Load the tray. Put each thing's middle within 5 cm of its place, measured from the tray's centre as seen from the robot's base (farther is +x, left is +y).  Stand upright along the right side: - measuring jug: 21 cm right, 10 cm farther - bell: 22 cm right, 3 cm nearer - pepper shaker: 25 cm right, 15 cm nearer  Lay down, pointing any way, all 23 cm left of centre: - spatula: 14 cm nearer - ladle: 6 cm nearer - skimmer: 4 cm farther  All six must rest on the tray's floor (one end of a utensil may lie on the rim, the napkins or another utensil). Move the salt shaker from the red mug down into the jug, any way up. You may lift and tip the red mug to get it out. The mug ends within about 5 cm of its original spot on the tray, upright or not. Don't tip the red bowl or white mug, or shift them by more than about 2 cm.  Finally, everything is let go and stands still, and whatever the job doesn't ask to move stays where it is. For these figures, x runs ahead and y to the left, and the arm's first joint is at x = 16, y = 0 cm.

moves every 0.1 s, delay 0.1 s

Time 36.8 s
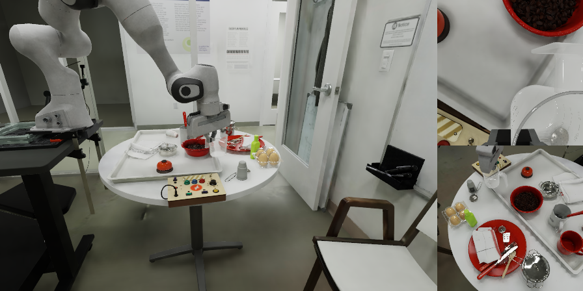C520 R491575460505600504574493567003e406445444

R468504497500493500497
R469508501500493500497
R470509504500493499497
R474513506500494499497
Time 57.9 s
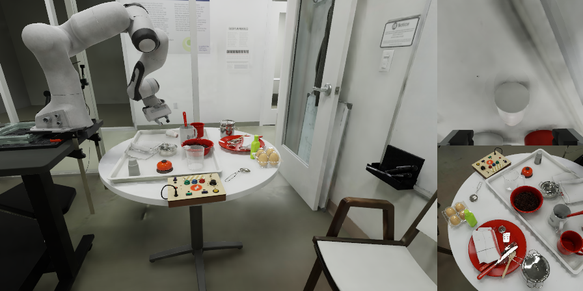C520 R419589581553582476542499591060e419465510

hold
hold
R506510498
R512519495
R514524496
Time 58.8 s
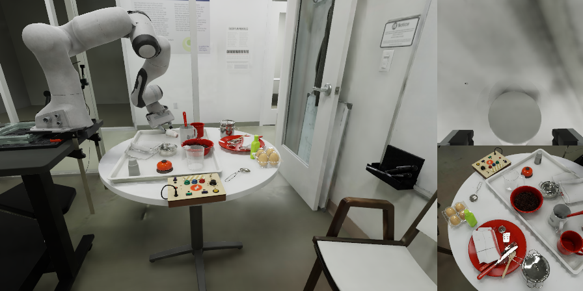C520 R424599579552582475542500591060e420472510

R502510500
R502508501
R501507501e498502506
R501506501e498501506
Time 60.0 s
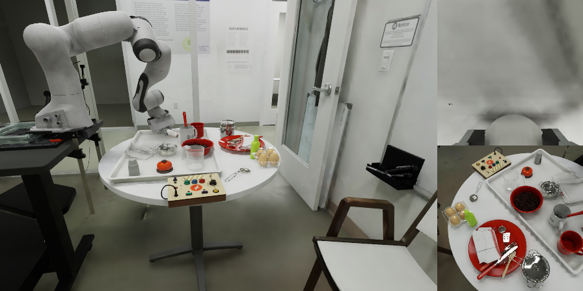C520 R425605578552582475542500591038e420475512

R500500500500500500463
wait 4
R500487496501500502490
R499474492502500504490
R500469480503500507490
R501476472504500508490
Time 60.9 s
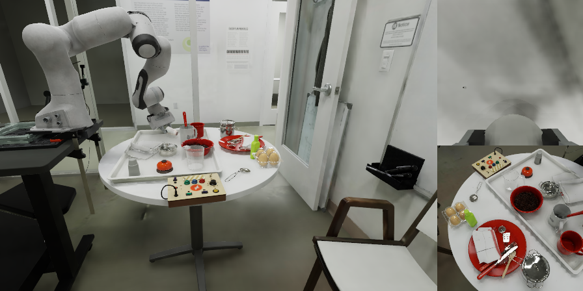C520 R424599577549584477542500591038e421471508

R501484468504500509490
R501483470504500509490e500473466
R502481471504500508490e497472468
R502482470504499508490
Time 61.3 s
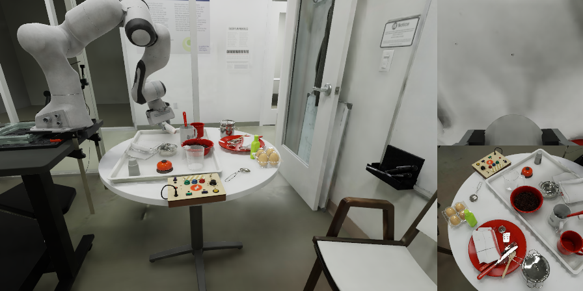C520 R425592564537591482543500590038e422460492

R503485469504499509490
R504486468504500509490
R506485469504500508490
R504485471504499509490
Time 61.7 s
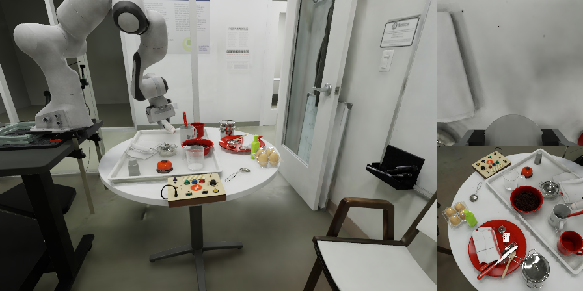C520 R427586551525596488543500590038e420452477

R506485470504500509490e487479473
R508486469504500509490e485479475
R508487470504499508490
R507488471504499509490
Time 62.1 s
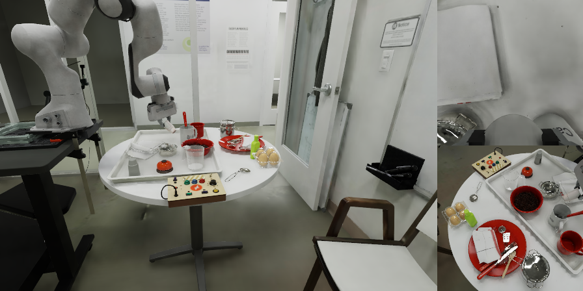C520 R430580539513599494543500590038e414444465

R508488469504500509490
R509488469504500509490
R510488470503499509490
R511488472503499509490
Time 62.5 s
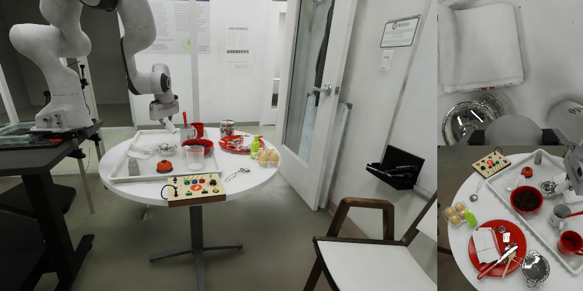C520 R434576526500600500543500590038e408440453

R512488472504500509490
R512490471504500509490
R512491471504499509490e484498478
R514491473504499509490e486501480
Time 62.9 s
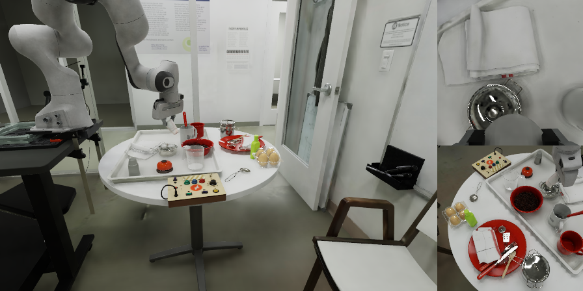C520 R439571513488599506543500590038e401438443

R516491474504500509490
R517492473504500510490
R517494473505499510490
R517494474505499509490
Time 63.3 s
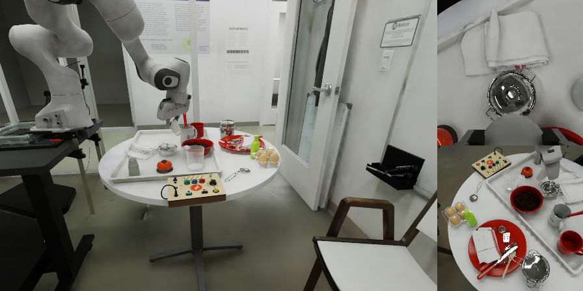C520 R446568501475596512543500590038e396440435

R519493476504500509490
R520494475504499509490
R521496476504499509490
R521497475504500509490e507513498
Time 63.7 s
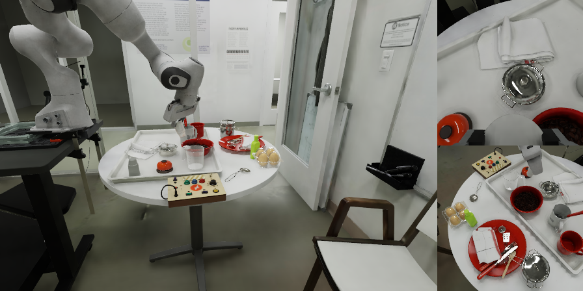C520 R454566490463591517543500590038e395446430

R522498476504500509490e510513501
R524499477504499509490
R514500488503499506490
R512502489502500505490
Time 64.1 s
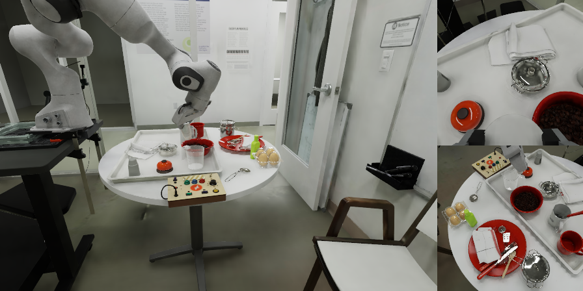C520 R463565480452585522543500590038e398451429

R511501488502500505490
R516501485503499506490
R510501492502499504490
R506503496501500503490
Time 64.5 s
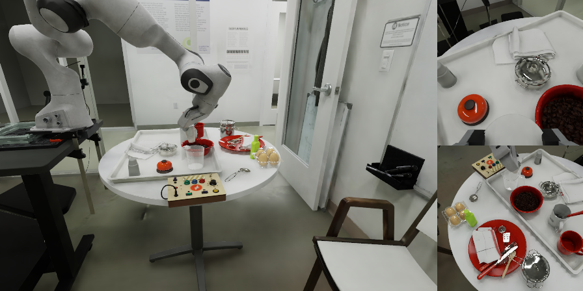C520 R468566475447581525543500591038e401457430

R506503495501500503490
R508504492501500503490
R506504494501499503490
R505503497
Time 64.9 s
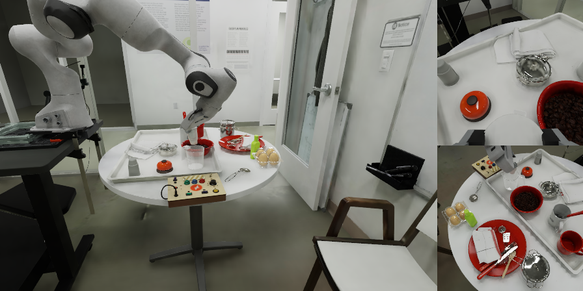C520 R471567473444578526543500590038e404460431

R505503496501500502490
R505503495501500503490
R504502495502500503490
R503501498
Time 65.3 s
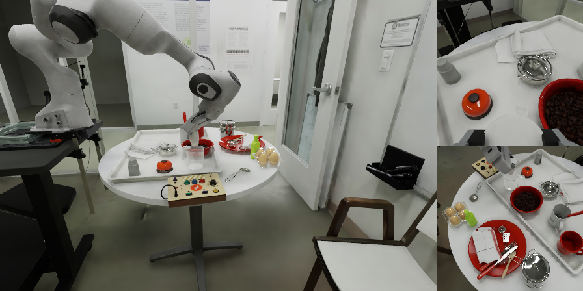C520 R473569471441576527542500591038e405463432

hold
hold
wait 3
R500513500
R500524500
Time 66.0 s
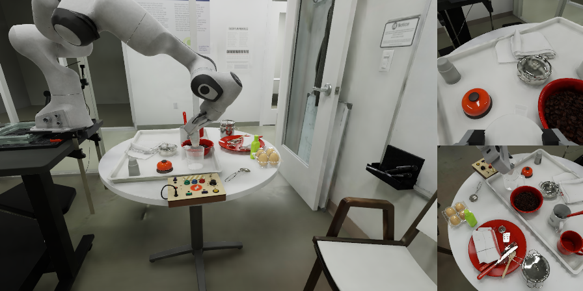C520 R473569471441576528542500591038e406465432

R501523501
R502517500
R503512499
R502516500
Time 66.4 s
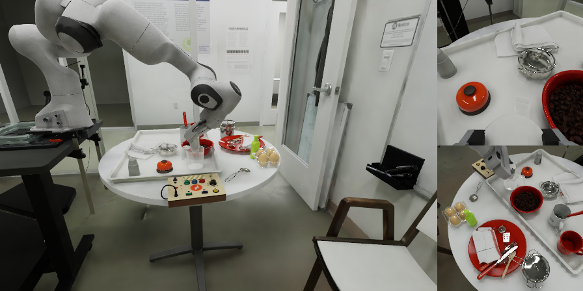C520 R473577471441575528542500591038e408470433

R501516501
R502508500
R502504499
R501506500
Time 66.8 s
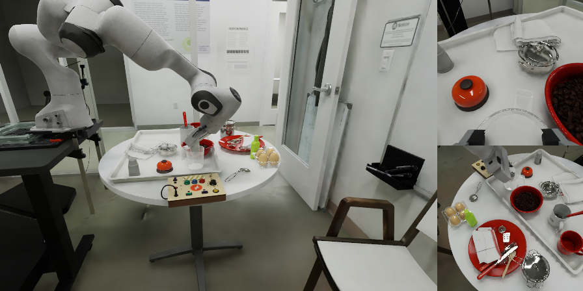C520 R473582471441575528542500591037e409473434

R501509500
R502510500
R502508500
R502506500
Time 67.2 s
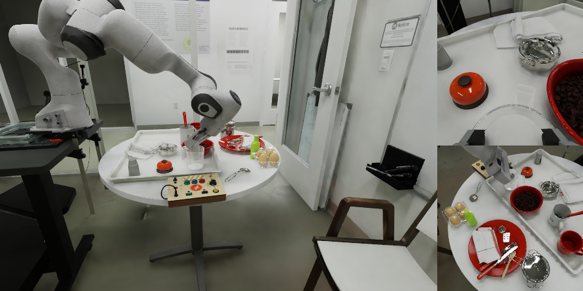C520 R473585471441575528542500591037e409474434

R501503500499500499514
R501501500499500499508
R500500500500500500508
hold
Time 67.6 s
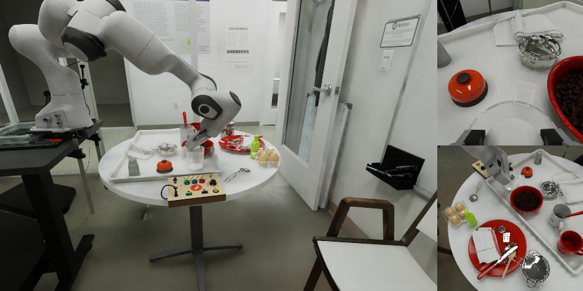C520 R473586471441576527542500591043e409475434

hold
hold
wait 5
R501486500
R500472500
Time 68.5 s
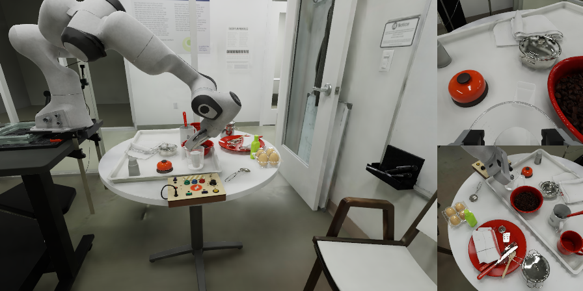C520 R473585471441576528542500591043e409474434

R500465499498503500500
R500470499496507499500
R505485496494512498512
R511493493493516498512
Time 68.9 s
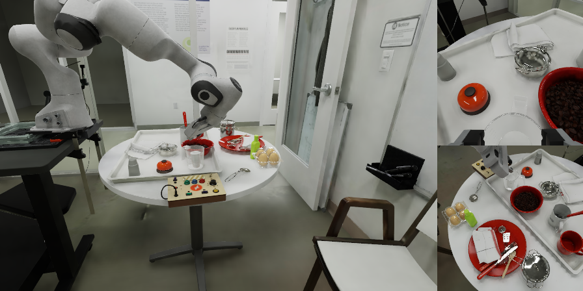C520 R475573470443577529549503587046e407467433

R514499491493517498507
R515502492492517498500
R515505492492517498500
R515505492492517498500
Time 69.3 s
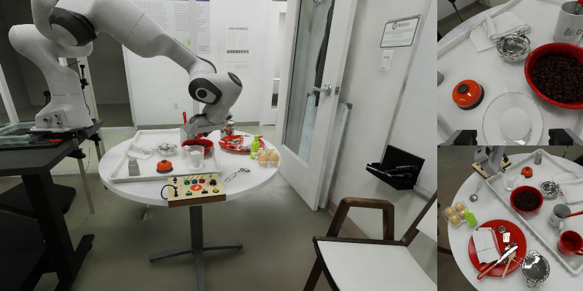C520 R481573467454582533570511571055e405465432

R515507491492517498500e504495506
R515507492492517498500e504494508
R515507493491517499500
R515507492492517499500
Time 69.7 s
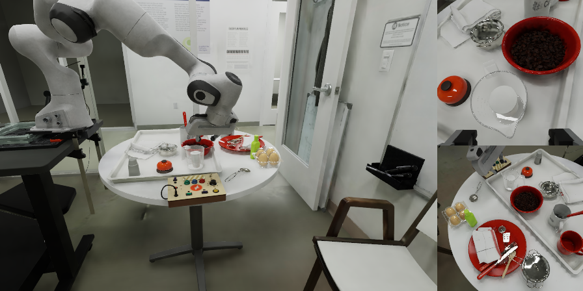C520 R488576463465587534586516548055e406464433

R514508491492516498500
R514509491492517498500
R514510493491517498500
R515509492491517498500
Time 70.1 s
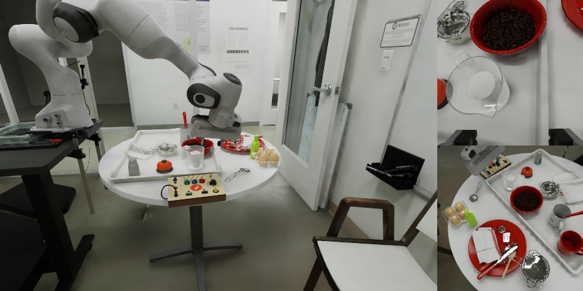C520 R494579460475592532596518522055e408464435

R514509491491517498500
R514509491492516498500
R514510491492516498500
R514510492491517498500
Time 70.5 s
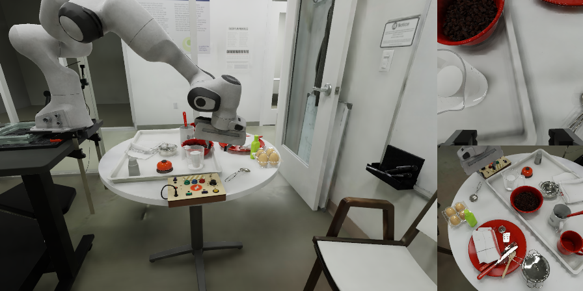C520 R500583456485595526598517495055e410465438

R514511492491517498500
R514511492491517498500
R514511491492517498500
R514511491492517498500
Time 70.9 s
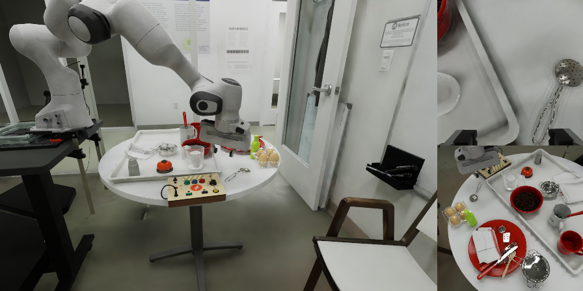C520 R506587453493598517594512468055e414467443

R513510492492515498480
R511509493493512498480
R509507495494510498493
R505504496497506499509
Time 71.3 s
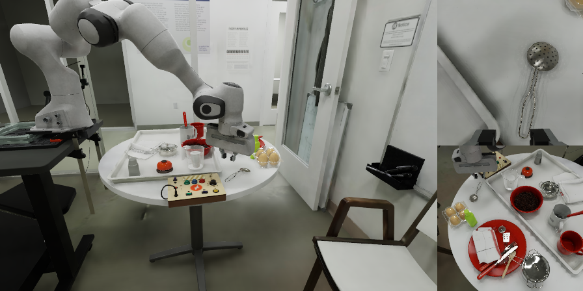C520 R511591450497600508585506448030e417470448

R504503496497505499500
R504503496497506499500
R505505496497506499500
R506505497497507499500
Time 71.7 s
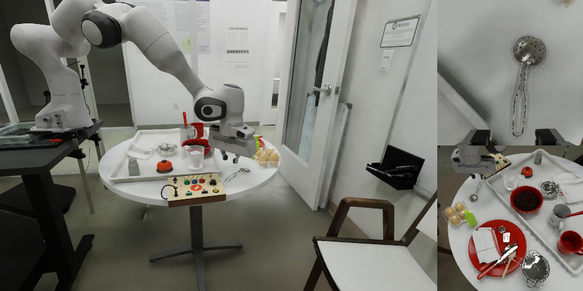C520 R512592449499600504580503440034e418471450

R506504495496507499500
R504502497497504499500
R502501499
hold
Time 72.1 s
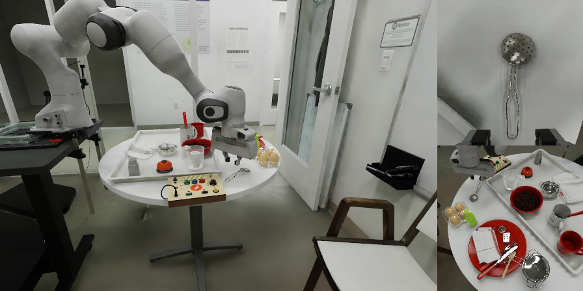C520 R514594448500600500576500435034e419473452

R500500498
hold
hold
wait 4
R506508507500500500491
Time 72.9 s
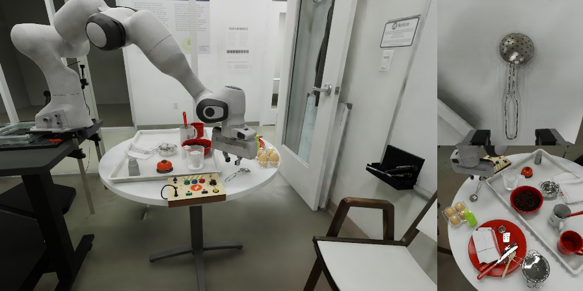C520 R514594448500600500576500434034e419474453

R513515514500501500491
R517521518
R514518513
R510511506
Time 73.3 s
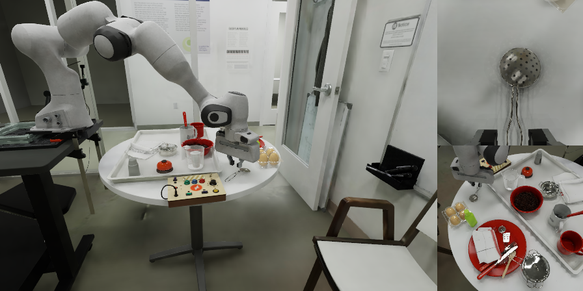C520 R519600453501600500575499434023e421482456

R506510503
R504511503
R503511502
R503509501
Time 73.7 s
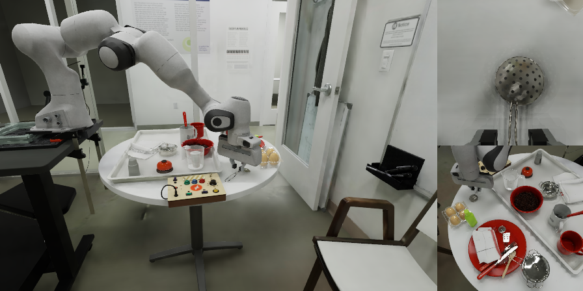C520 R521605455501600500575499434023e422489459

R502506501
R502504502
R501505501
R501506500
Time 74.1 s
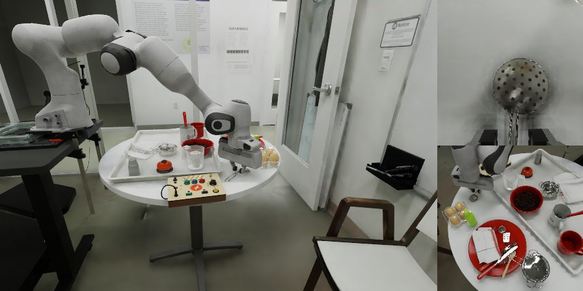C520 R521608455501600500575499434023e422493460

R500507500
R501504500500500501476
R501500500500500501476
R501499500500500500491
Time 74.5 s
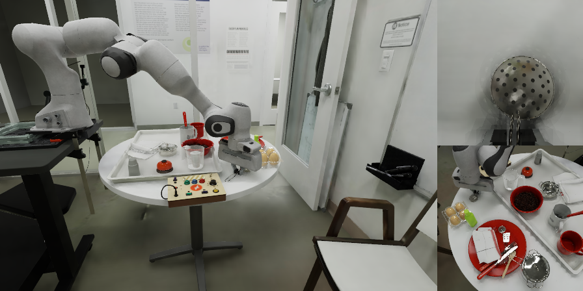C520 R521610455500600500575500434008e421495461

R500500500500500500493
R500500500500500500493
R500499500500500500493
hold
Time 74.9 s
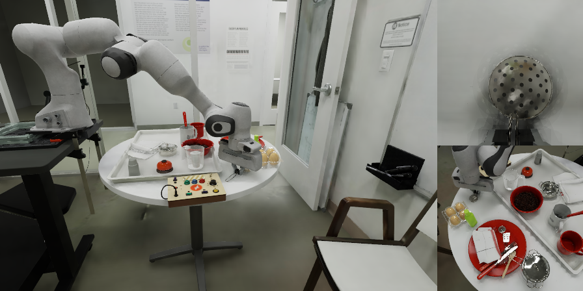C520 R521610455500600500575500434007e421494461

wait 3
R498481505500497500493
R496461511500495500493
R491456525500491500493
R486467536500487501493
R486484539501488500493
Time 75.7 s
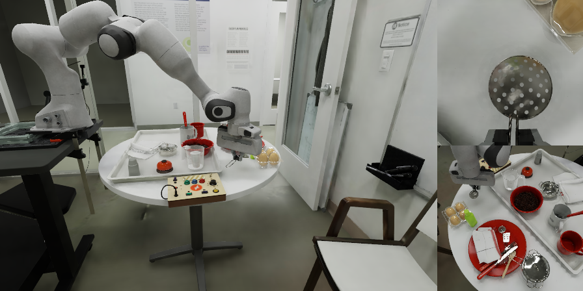C520 R520595463500600500582500442007e422478460

R491486532500490499493
R493485526500491499493
R492486529500491500493
R492487532500491500493
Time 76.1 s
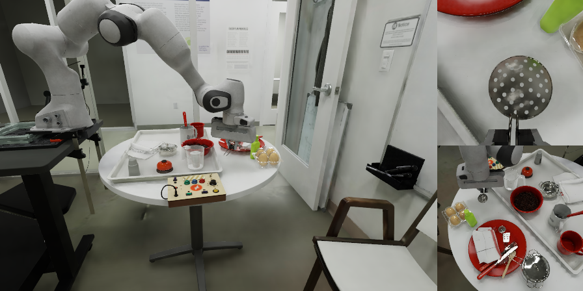C520 R516589477500600500590500456007e422468463

R493488530500491500493
R493489530500491500493
R493489530500491499493
R493489530500491499493
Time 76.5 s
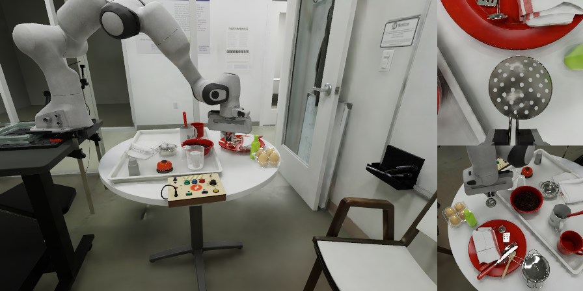C520 R513584490499600500595501468007e422463466

R492489531500491500493
R492490531500491500493
R492490530500491500493
R492490530500491500493
